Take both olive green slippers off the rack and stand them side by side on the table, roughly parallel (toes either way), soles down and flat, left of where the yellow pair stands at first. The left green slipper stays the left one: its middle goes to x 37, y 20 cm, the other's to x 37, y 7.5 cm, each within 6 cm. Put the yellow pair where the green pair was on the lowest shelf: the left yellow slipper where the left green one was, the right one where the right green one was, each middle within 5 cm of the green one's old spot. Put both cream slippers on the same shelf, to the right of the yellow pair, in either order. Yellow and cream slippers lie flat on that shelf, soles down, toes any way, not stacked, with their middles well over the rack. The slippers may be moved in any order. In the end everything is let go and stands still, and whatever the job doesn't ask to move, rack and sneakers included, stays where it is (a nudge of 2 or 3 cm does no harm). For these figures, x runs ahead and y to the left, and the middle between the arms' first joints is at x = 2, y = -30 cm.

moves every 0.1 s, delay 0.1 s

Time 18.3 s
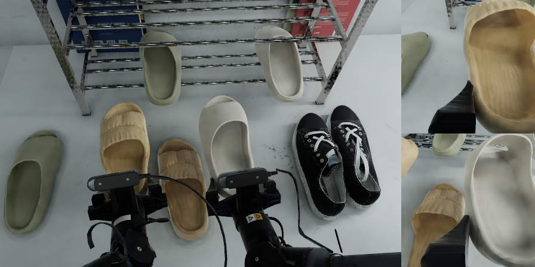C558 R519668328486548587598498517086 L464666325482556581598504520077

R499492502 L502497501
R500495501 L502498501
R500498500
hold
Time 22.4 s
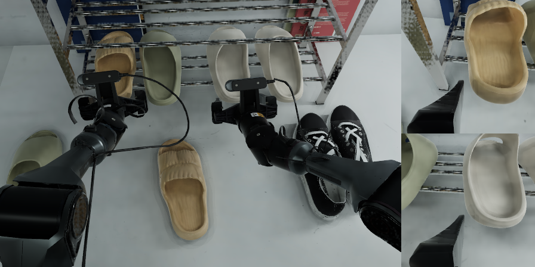C558 R525670381489549587599499513099 L451668383487557581599500515099

R548476463504500501500 L533475487501504502500
R553479470504501501500 L539479490500505501500
R545481479504501501500 L546485494500506501500
R533484485503501501500 L550487499500506501500
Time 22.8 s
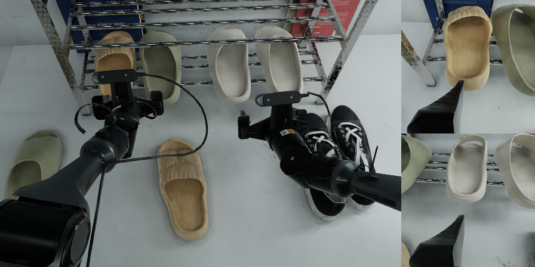C558 R540664368489548587599500513099 L463662379492557582600500510099

R517487492503500500500 L543489502501505501500
R507490496 L533493502500504502500
R502492498 L516498501
R501493499 L506498501
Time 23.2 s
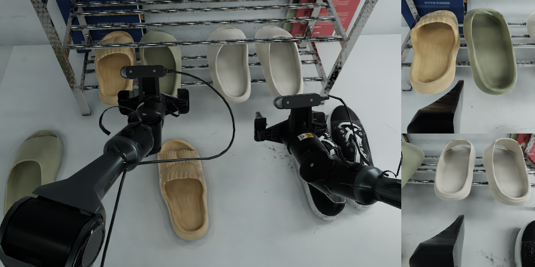C558 R546661365490547588599500512099 L477659379498557582600500503099

R501494499 L500498501
R501494499 L499497501
R500495499 L500497501
R501496500 L500497501
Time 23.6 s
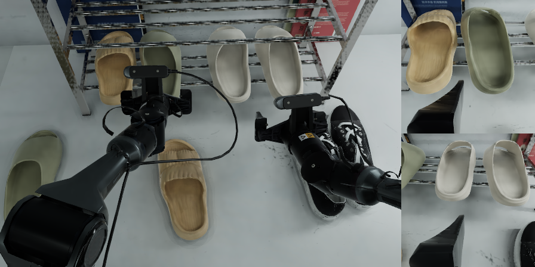C558 R546661365489546588599499513099 L477660379497558582600501503099

R501498500 L500497501
L500498501
hold
hold
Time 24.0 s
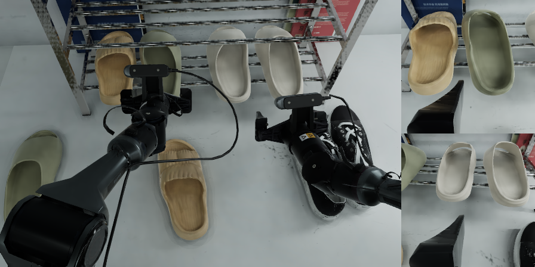C558 R546660365489546588599499513099 L477659379497557582600502503099

hold
hold
L502507511502498500500
L503514522505496499500
L502520528505495499500
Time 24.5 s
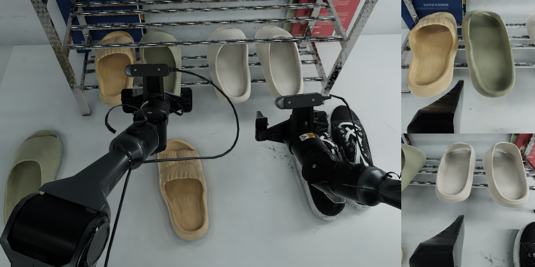C558 R547660365489545588599499513099 L478661383495556583600501505099

L501522528504497500500
L500520524503498500500
L498518522
L496513517
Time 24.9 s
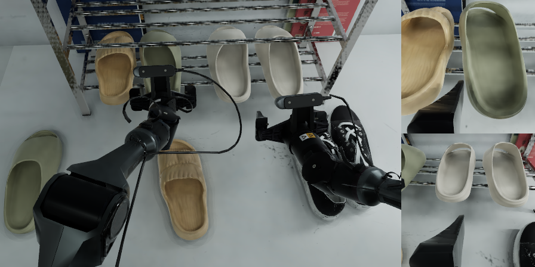C558 R547660365489545588599499513099 L479669390493554584600501507099

L495509514
L495505509
L496502506
L496499502500500500460
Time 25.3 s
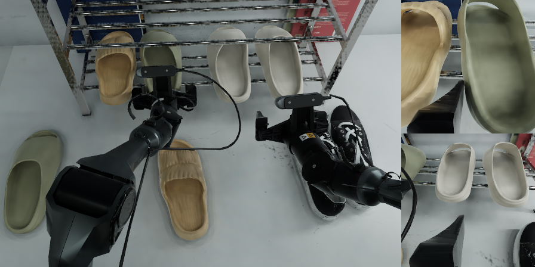C558 R547660365489545588599499513099 L479672394493553585600501508099

L497498501500500500460
L497498500500500500460
L497497499500500500460
L498489496500500500460
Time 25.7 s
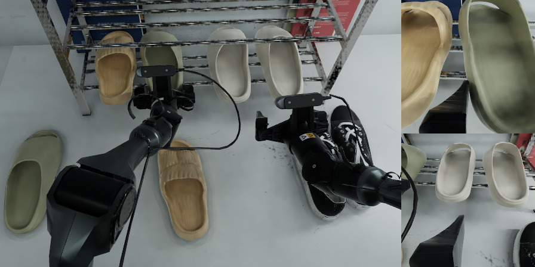C558 R547660365489545588599499513099 L479672394493553585600501508087

L498481493
L498476489
L498473487
L500480490
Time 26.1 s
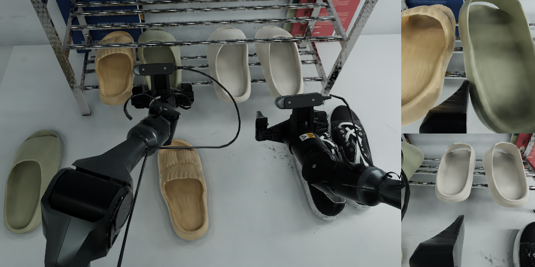C558 R547660365489545588599499513099 L478669392492554584600501509087

L500487494
L499492496
L499494497
L498493498
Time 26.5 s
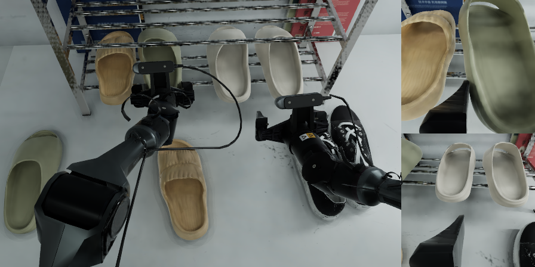C558 R547660365489545588599499513099 L479667391492554584600501508087

L499492498
L499493499
L499496499
hold
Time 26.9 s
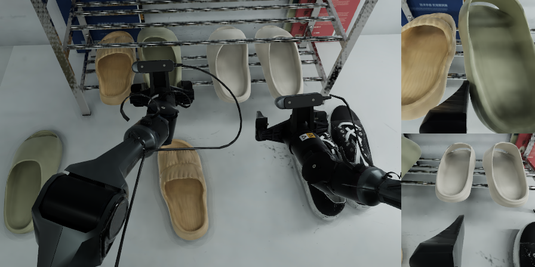C558 R547660365489545588599499513099 L478665390493553584600501508087

hold
hold
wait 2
L501500488
L501500476500501500490
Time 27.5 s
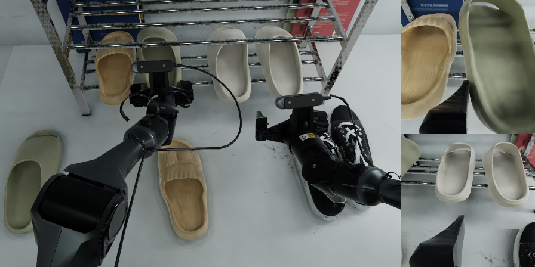C558 R547660365489545588599499513099 L478665389492553584600501508087

L503501455500503500490
L504501439501504500490
L505501428501504499490
L505500424502504499490
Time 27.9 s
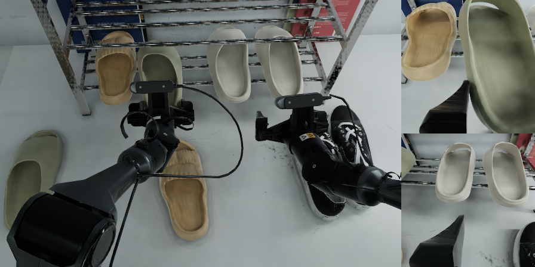C558 R547660365489545588599499513099 L479665373495554584600502505087

L504499423502503499490
L503500423502503500490
L500501426502503500490
L496502428501503500490
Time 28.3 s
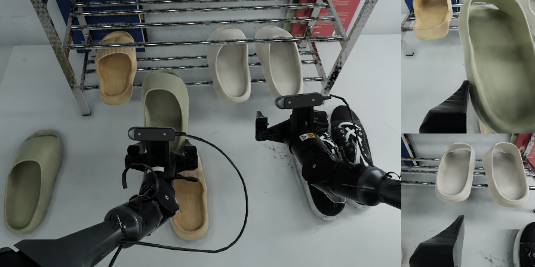C558 R547660365489545588599499513099 L482664346500553585600502498087

L481506443501502499490
L467510457500501499490
L452514475500501500490
L446514487501503500490
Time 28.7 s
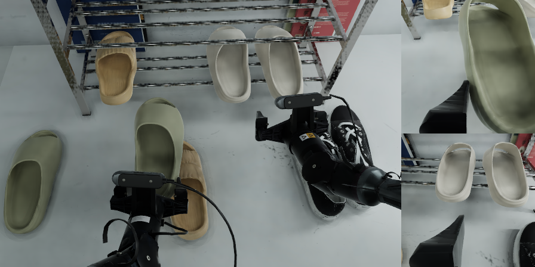C558 R547660365489545588599499513099 L474666325503552585600501495087

L463512493500503500490
L469513494499505500490
L468513496499504501490
L474511497498503500490
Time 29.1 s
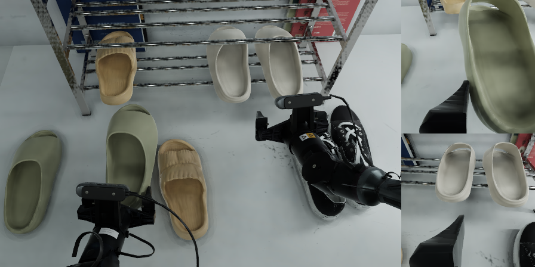C558 R547660365489545588599499513099 L460669323505551586600501493087

L472512496498504499490
L480509498499503499490
L472512497499503498490
L461515497500504499490
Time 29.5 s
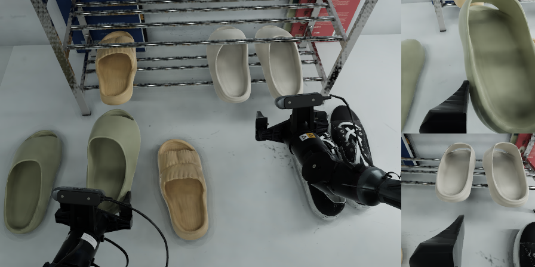C558 R547660365489545588599499513099 L451672322507552585600502491087

L449518496500504498490
L456520496500506497490
L461519499501506497490
L474523501502504498490
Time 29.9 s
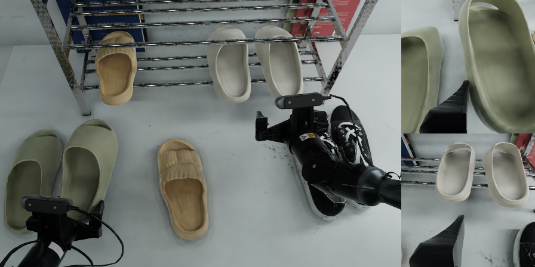C558 R547660365489545588599499513099 L434679320511553584599499487087

L485528502502503499490
L493526503
L494521503
L493511503503498500490
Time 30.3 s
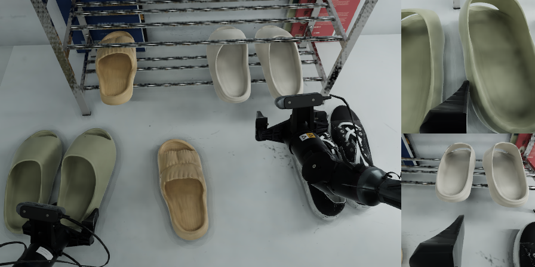C558 R547660365489545588599499513099 L433688319516553583598498482087

L494505503503497500490
L495501503502498499514
L496500502501498499514
L497500502501498499512
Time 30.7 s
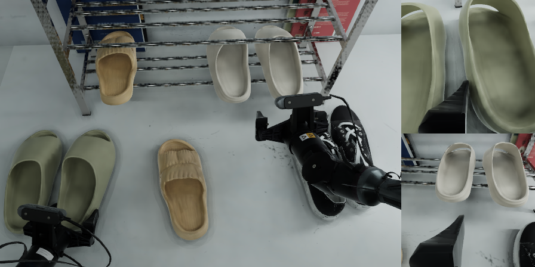C558 R547660365489545588599499513099 L432689320515552584599500483099

L497502501
L497502500
L498503500
L499502500
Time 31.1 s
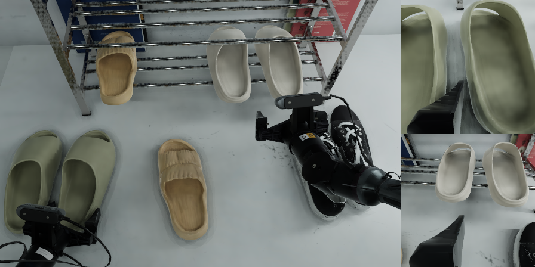C558 R547660365489545588599499513099 L431689320514551585599499484099

hold
hold
hold
hold
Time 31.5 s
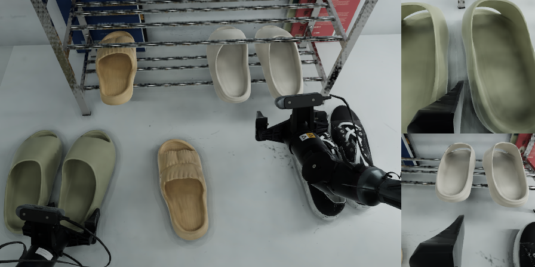C558 R547660365489545588599499513099 L431689320513551585599499485099

L500489498
L499479496
L500471496
L503469497499501499500
L508471507502501500500
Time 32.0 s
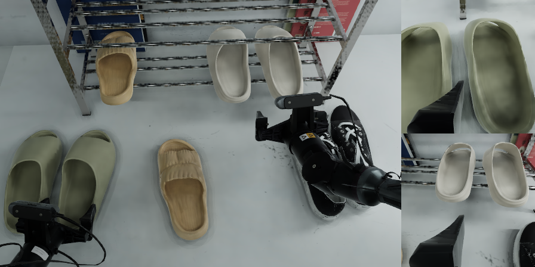C558 R547660365489545588599499513099 L430681321513549586599500485099

L511473517504500501500
L522472532508499502500
L530469543512498501500
L542469544513497499500
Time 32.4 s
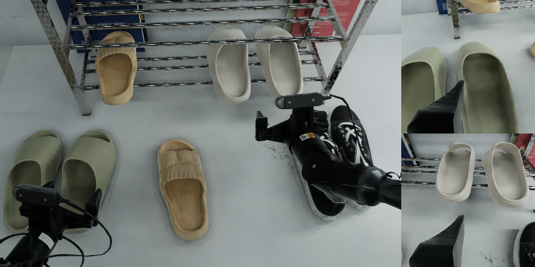C558 R547660365489545588599499513099 L437672328515543589598502483099

L549470542513496499500
L559475531510494498500
L564479521508493497500
L566489503503493495500
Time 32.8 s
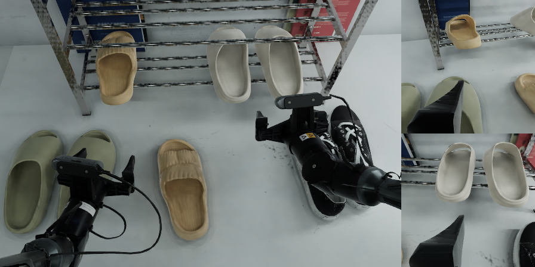C558 R547660365489545588599499513099 L456663342514529595599503485099

L567496489500493495500
L563507472495494496500
L558512461492494497500
L548518450490495499500
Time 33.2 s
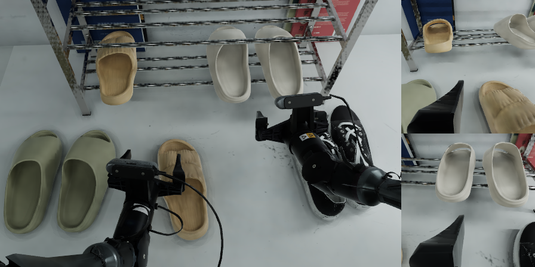C558 R547660365489545588599499513099 L482662336510530595600499490099

L541521443488495501500
L529522443488496502500
L520521446489497503500
L511516458491498503500
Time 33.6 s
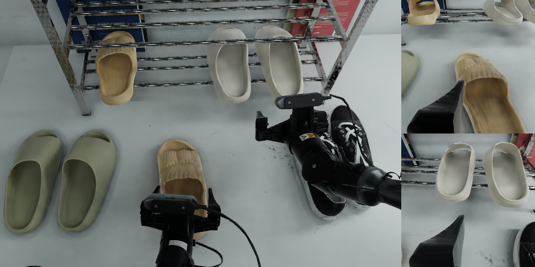C558 R547660365489545588599499513099 L494668320506540591600500494099

L507512468493499503500
L503506483496500502500
L502502492
L502500497
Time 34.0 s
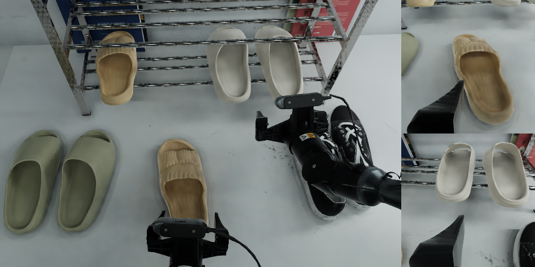C558 R547660365489545588599499513099 L496672310503547588600502496099

L502499499
L502499499
L503499499
L502499499
hold
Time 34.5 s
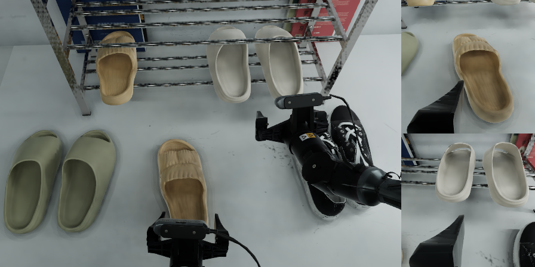C558 R547660365489545588599499513099 L496672310503547588600502495099

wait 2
L500512503501495500500
L499525505501490500500
L499533509501489499500
L499535511501491498500
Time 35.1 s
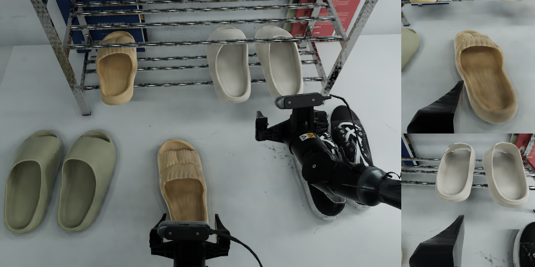C558 R547660365489545588599499513099 L496678311496547588600504502099

L498531513501494498500
L499527514501497498500
L500520512
L500515509
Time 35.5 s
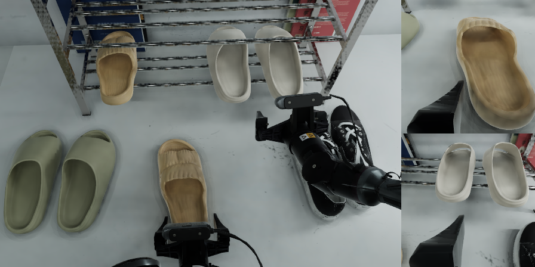C558 R547660365489545588599499513099 L496687314493546588600503507099

L499509506
L499505504
L499502503500499500460
L498500502500499500460
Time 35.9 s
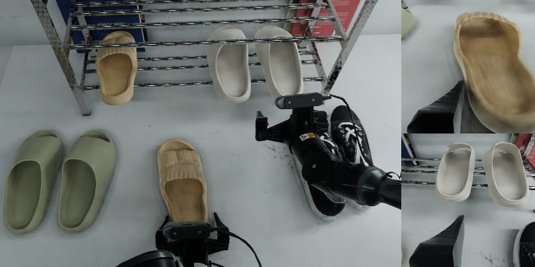C558 R547660365489545588599499513099 L496690316493546589600502506085

L498500501500500500460
L498500500500499500460
L498489500500499500460
L498479501500500500460
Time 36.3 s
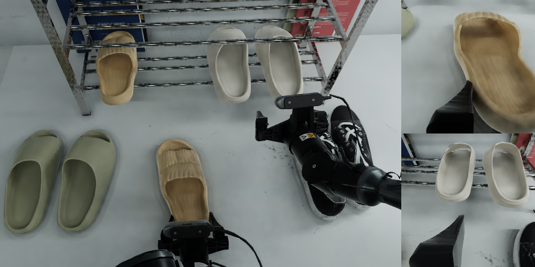C558 R547660365489545588599499513099 L496689316493546589600502507079

L497464504
L495455506
L492452511
L492453516
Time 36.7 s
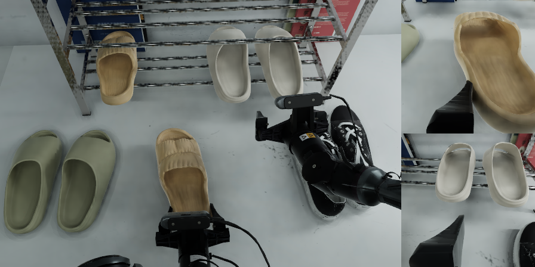C558 R547660365489545588599499513099 L495676318493545589600501507079

L494462515
L497470513
L499483507
L501492503
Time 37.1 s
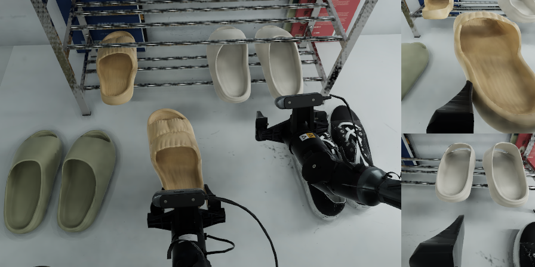C558 R547660365489545588599499513099 L493665323492545589600502508079

L502497500
L503498500
L503497500
L502498500
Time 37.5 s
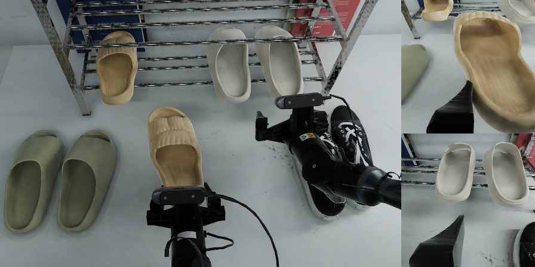C558 R547660365489545588599499513099 L493665323493546588600502507079

hold
hold
hold
L497499511
L494499522500501500490
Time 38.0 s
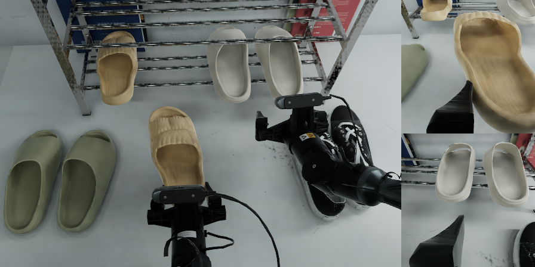C558 R547660365489545588599499513099 L493665323493547588600501507079

L490498541501504501490
L489498554502507501490
L487499565502509501490
L487501570501509501490
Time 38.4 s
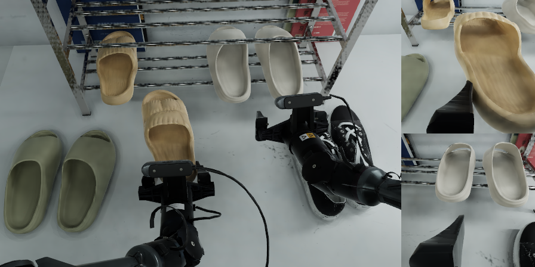C558 R547660365489545588599499513099 L488664337495546589600501506079

L487502572500509501490
L486502572500509501490
L489502572500508501490
L491503572500506501490
